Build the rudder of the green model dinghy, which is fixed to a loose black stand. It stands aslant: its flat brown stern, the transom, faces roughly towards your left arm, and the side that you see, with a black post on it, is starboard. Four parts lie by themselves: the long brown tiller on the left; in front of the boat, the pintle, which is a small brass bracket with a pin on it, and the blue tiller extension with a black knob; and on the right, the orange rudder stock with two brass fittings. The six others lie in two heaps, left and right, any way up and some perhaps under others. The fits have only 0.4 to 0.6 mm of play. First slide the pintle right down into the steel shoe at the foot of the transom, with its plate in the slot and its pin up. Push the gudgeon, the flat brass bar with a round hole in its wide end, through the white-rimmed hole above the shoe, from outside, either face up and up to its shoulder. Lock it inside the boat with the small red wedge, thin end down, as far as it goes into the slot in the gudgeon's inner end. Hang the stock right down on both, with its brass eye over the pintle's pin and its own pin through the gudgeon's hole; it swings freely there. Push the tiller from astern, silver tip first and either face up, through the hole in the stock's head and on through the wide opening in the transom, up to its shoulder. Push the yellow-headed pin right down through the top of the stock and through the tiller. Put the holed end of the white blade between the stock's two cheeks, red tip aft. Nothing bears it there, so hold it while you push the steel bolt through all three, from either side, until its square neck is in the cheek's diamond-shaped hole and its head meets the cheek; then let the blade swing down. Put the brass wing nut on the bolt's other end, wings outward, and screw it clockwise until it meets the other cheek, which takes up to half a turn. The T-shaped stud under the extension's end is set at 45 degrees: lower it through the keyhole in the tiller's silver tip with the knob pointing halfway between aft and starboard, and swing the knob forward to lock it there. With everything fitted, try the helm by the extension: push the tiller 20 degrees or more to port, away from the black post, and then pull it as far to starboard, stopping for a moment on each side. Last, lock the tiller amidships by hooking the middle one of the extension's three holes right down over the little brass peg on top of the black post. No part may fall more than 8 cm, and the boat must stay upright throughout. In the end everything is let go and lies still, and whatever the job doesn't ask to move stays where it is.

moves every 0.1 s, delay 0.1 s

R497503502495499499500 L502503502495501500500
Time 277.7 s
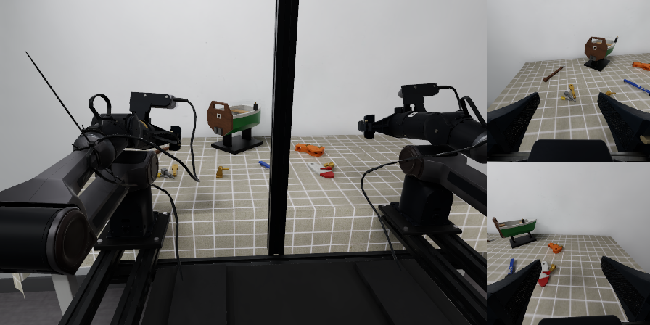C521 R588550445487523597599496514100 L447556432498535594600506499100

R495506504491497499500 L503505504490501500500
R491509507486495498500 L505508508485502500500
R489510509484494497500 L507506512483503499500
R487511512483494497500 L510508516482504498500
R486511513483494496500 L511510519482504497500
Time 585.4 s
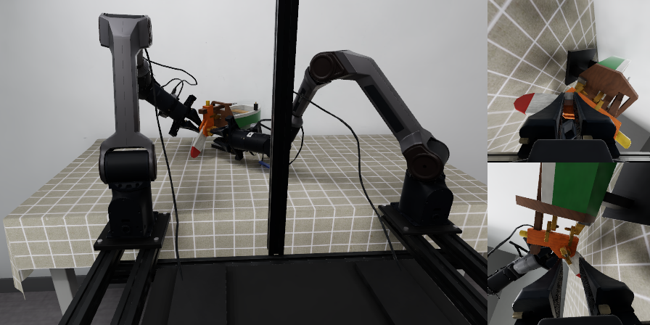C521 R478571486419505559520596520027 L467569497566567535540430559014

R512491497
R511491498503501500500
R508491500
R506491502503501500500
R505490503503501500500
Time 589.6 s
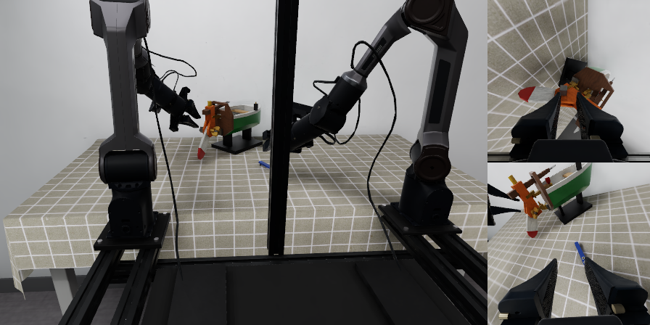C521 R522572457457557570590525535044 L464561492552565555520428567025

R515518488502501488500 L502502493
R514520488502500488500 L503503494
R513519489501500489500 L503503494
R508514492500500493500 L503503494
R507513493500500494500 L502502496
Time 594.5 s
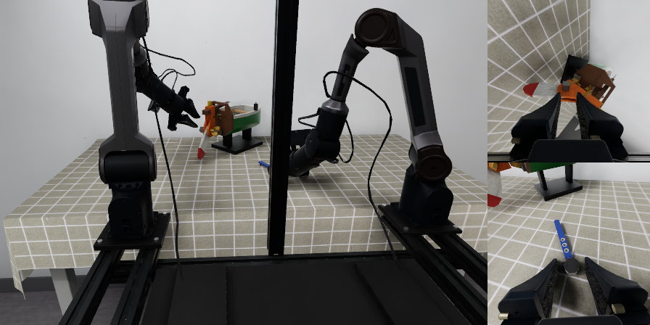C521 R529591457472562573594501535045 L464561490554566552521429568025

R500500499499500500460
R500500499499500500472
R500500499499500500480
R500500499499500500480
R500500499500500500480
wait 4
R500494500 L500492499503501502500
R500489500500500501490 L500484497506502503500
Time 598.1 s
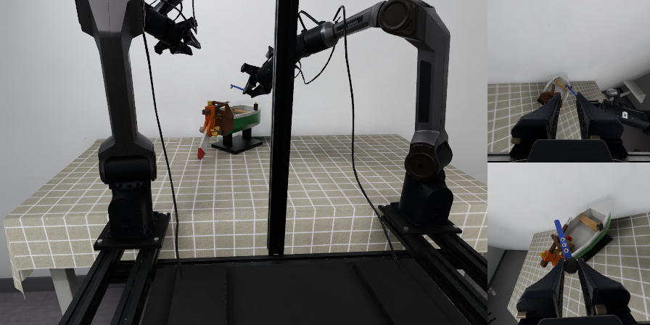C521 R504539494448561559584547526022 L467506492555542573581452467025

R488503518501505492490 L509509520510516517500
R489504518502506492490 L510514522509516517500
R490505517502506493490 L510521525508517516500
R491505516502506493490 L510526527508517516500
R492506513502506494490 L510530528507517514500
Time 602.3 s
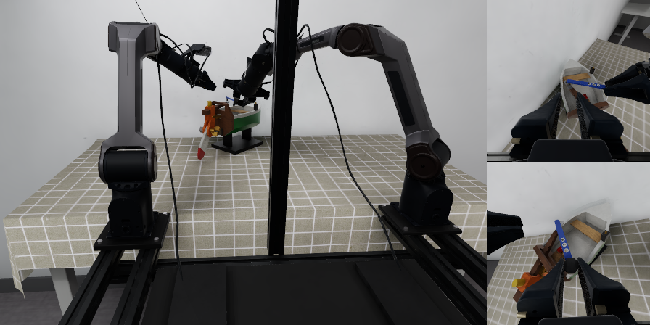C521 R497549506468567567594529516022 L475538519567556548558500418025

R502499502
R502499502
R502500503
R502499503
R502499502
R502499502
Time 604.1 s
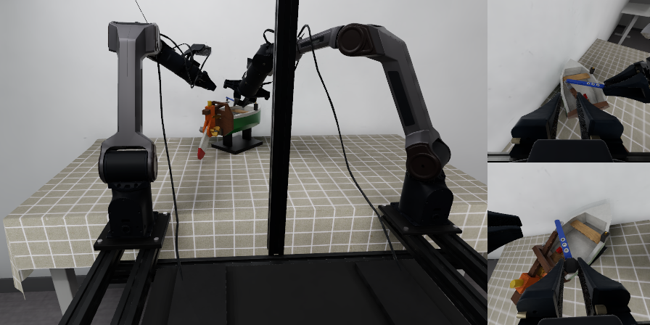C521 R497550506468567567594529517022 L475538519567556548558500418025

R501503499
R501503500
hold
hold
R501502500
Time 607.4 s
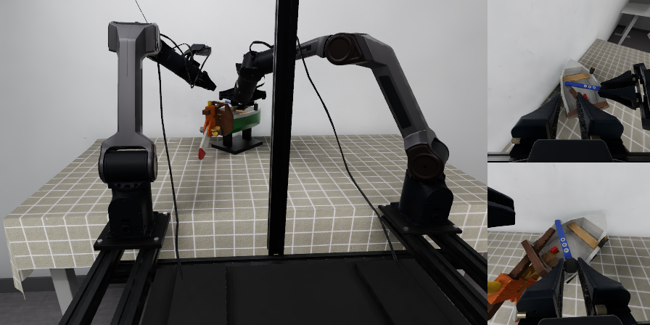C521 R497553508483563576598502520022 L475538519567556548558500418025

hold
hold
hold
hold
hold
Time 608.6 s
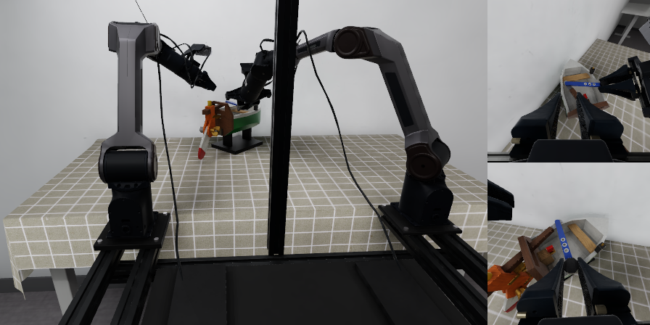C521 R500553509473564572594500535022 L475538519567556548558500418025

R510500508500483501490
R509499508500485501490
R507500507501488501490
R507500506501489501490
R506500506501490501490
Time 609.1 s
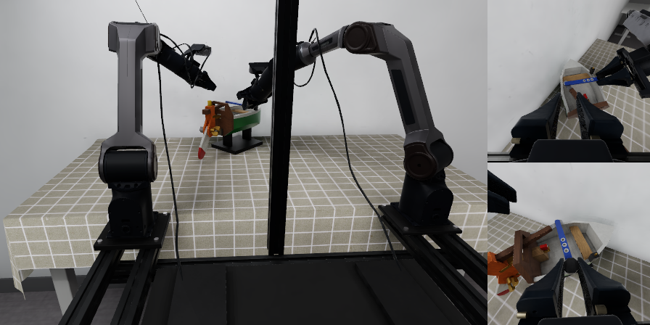C521 R504553513458565564584500554022 L475538519567556548558500418025

R507501506500490500490
R505501505500492500490
R503500504501494500490
R499501501500498501490
R496501498500501501490
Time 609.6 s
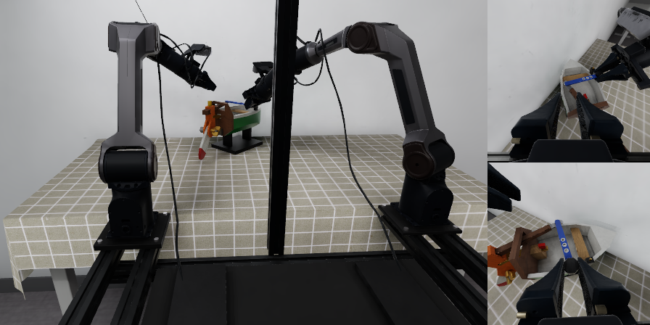C521 R506553515451564559577501564022 L475538519567556548558500418025

R495501498500503501490
R495501498500505501490
R494500497500506501490
R495500498500504501490
R497501500
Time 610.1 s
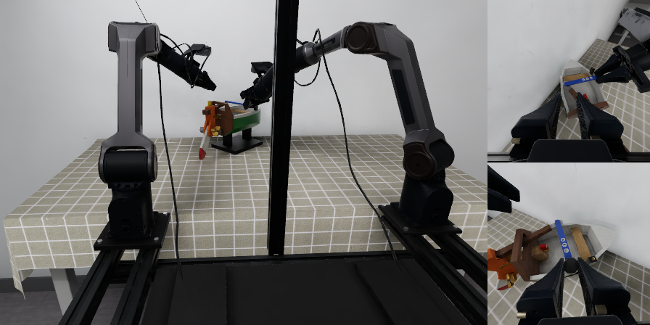C521 R504553514454564561580501559022 L475538519567556548558500418025

hold
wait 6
R506500499
R512500498
R517500493
R521500490
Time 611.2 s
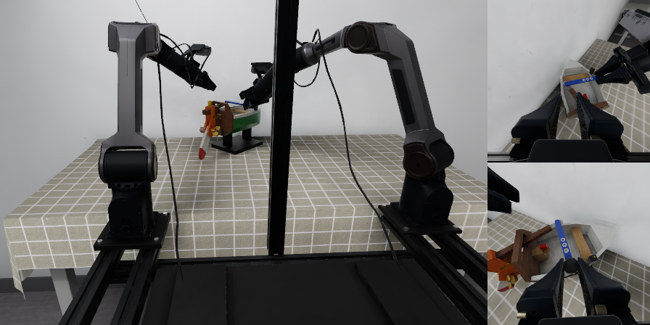C521 R505553514454564562581502559022 L475538519567556548558500418025

R522501488
R522501487
R521501485
R521500484
R519500482
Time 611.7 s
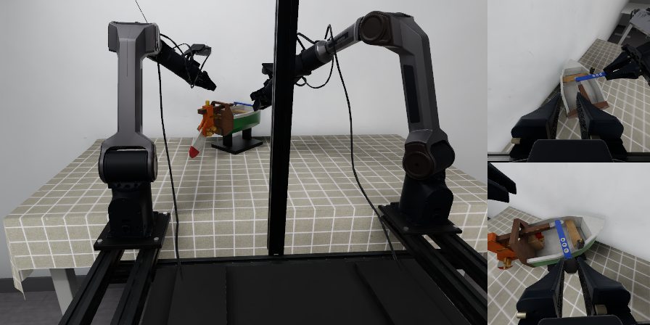C521 R513553509454564562581502558022 L475538519567556548558500418025

R517500482
R512500487
R509500488
R508500488
R507500487
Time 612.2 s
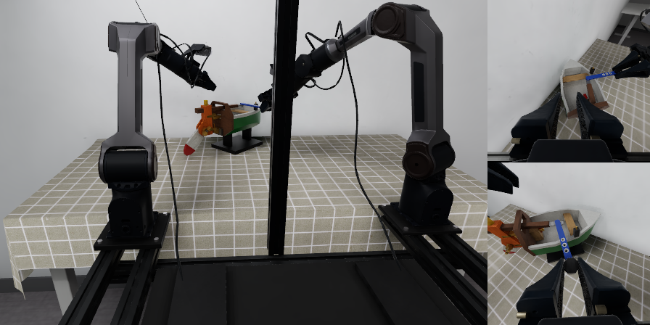C521 R519553503454564562581502558022 L475538519567556548558500418025

R506500488
R506500490
R506499490
R505499490
R505499491
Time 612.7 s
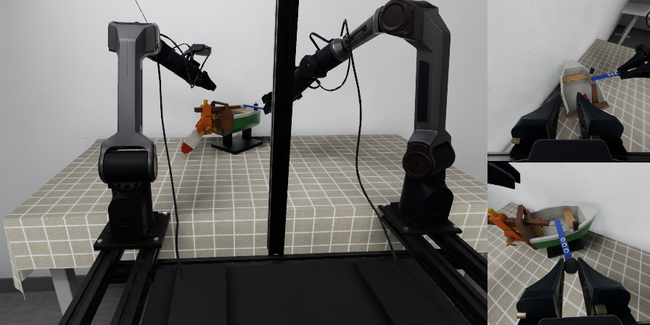C521 R521554500454564562581502558022 L475538519567556548558500418025

R503499494
R502499496
R501499497
R501499498
R501499498
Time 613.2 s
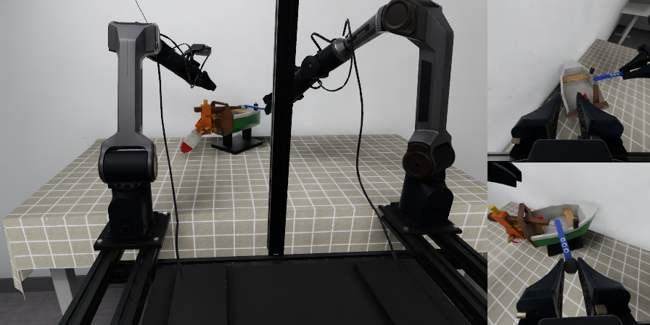C521 R522554499454564562581502558022 L475538519567556548558500418025

R501498498
R501498498
hold
hold
hold
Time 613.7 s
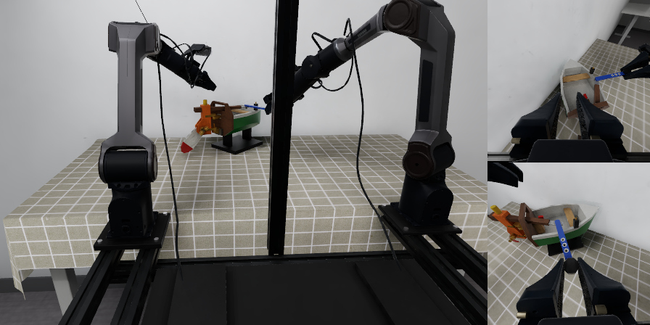C521 R522553498454564562581502558022 L475538519567556548558500418025

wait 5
R501499505499499498490
R501498510498498496490
R498495516496495494490
R497495520494493494490
R496494522494491493490
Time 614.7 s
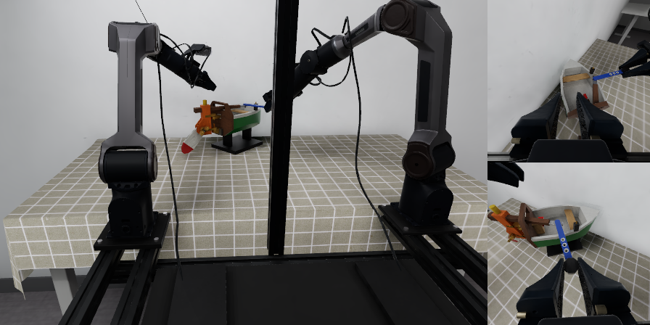C521 R521552501454566559578499562022 L475538519567556548558500418025

R495494522494491493490
R496497521495489494490
R499499519496487495490
R501501519497484498490
R501501518497483499490
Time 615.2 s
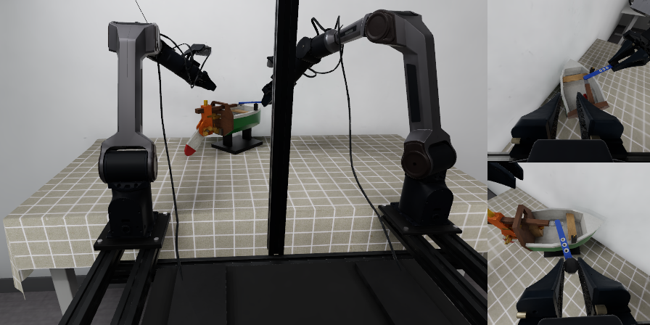C521 R519549510452573548568496574022 L475538519567556548558500418025

R501501512498487500490
R500501510498489500490
R500501510499489500490
R500500510499489501490
R500501508498491501490
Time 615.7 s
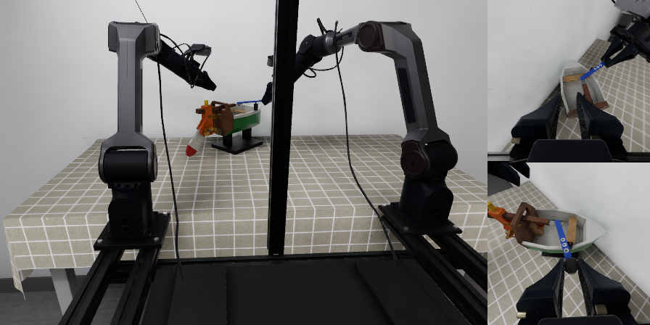C521 R519549515445574539553495585022 L475538519567556548558500418025

R500501507498491501490
R500500507498491501490
R500500508499491501490
R500500505498494501490
R500501502498496501490
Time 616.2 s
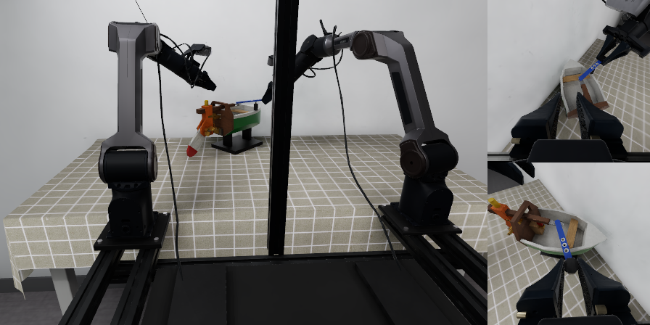C521 R519549519441574532543495590022 L475538519567556548558500418025

hold
hold
hold
hold
hold
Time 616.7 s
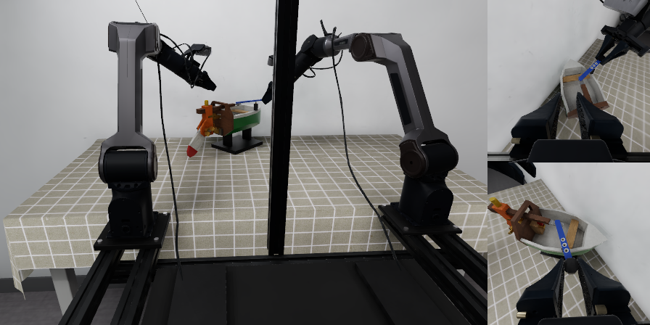C521 R519549519440574530541496591022 L475538519567556548558500418025

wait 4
R499499499
R497499498
R499500499501501501490
R500501500501501502490
R500502500
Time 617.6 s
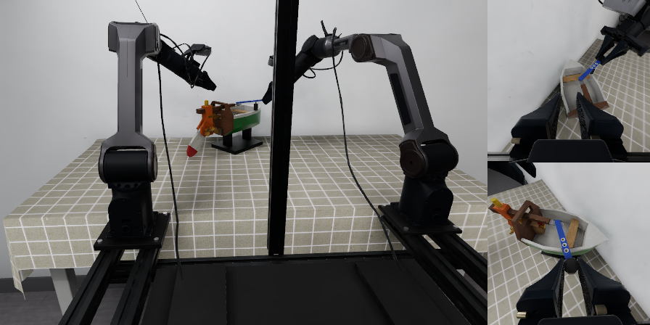C521 R519550519439573529541498591022 L475538519567556548558500418025

R500501500501501502490
R500501499502501503490
R500502499502500503490
R500502500502500503490
R500502499502500503490
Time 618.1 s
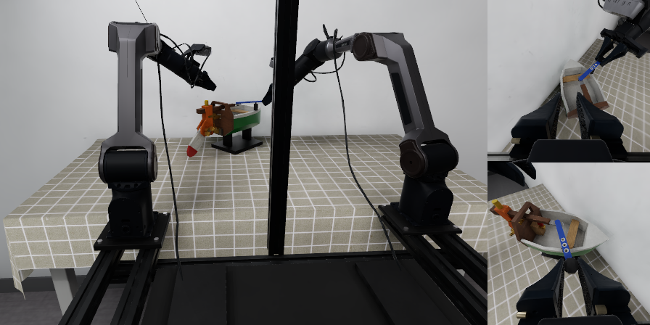C521 R519551519436571530541499591022 L475538519567556548558500418025

R500502500
R500502500501501502490
hold
R501500500501501501490
R501500500502500501490
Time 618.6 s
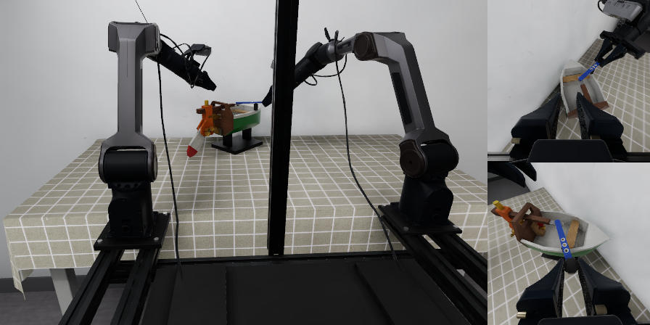C521 R519551519434568530542500591022 L475538519567556548558500418025

R501500499502501502490
R500501499
R500501500501500503490
R500502500501500504490
R500503500501500505490
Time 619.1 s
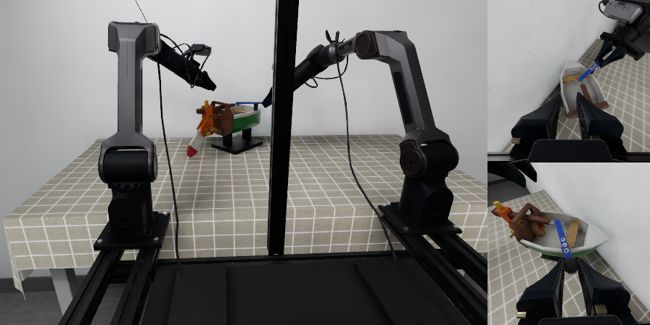C521 R520552519432566532542500591022 L475538519567556548558500418025

R500502500501500503490
hold
hold
hold
hold
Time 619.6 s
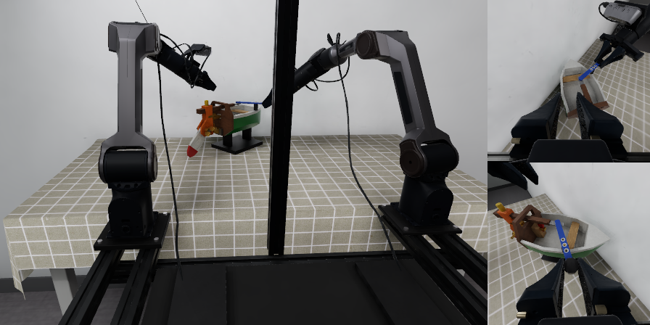C521 R519553519430563532542500591022 L475538519567556548558500418025

hold
hold
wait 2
R500500500500500500514
R500500500500500500514
R500500500500500500511
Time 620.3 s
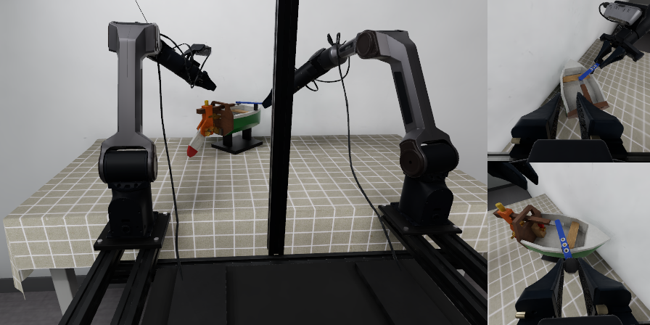C521 R520553519430563532542501591028 L475538519567556548558500418025

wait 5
R502495499
R505492498
R511485495
R517479492
R520478490
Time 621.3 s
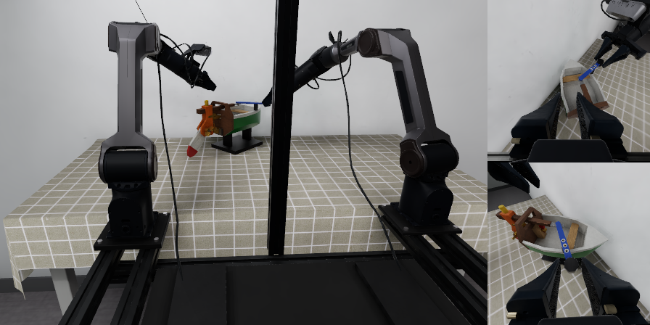C521 R521550519430563533542499591034 L475538519567556548558500418025

R520480489
R514489492497500500500
R508497494497500500500
R504501496497500500500
R503502496
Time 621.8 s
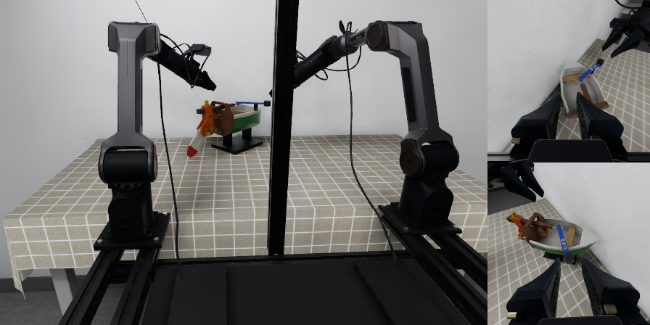C521 R526543517430562534542498591034 L475538519567556548558500418025

R503501497
R503501497
R502501497
R502500498
hold
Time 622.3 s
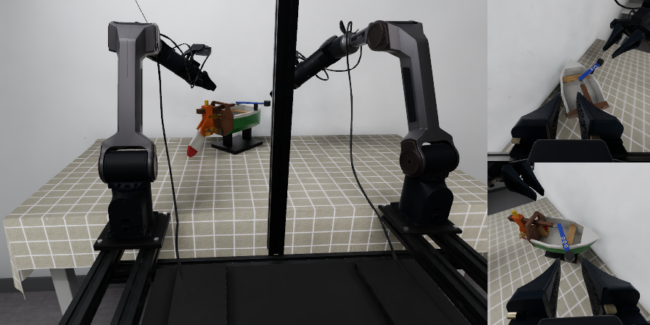C521 R526543516430563533542500591034 L475538519567556548558500418025

hold
hold
hold
hold
hold
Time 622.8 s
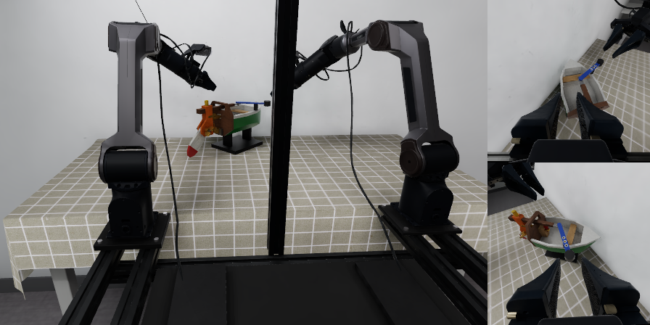C521 R527543516430563533542500591034 L475538519567556548558500418025

hold
hold
hold
hold
hold
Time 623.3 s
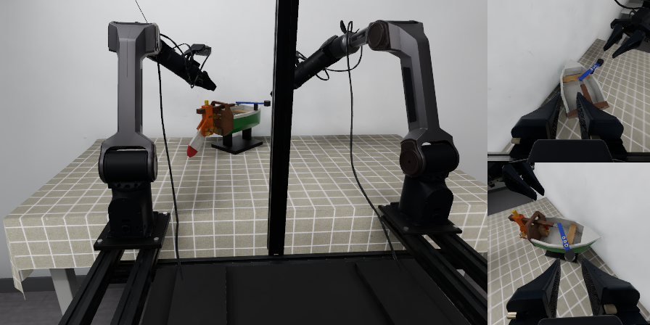C521 R527543516430563533542500591034 L475538519567556548558500418025

hold
hold
hold
hold
hold
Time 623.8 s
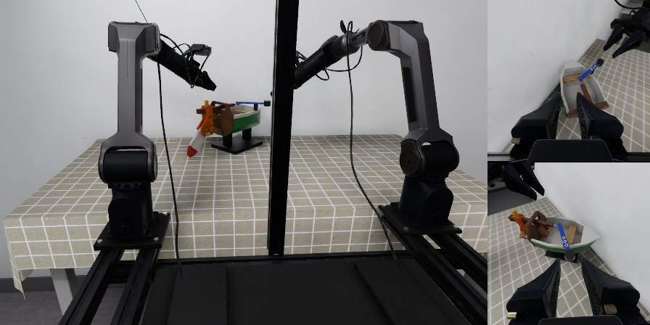C521 R527543516430563533542500591034 L475538519567556548558500418025

done
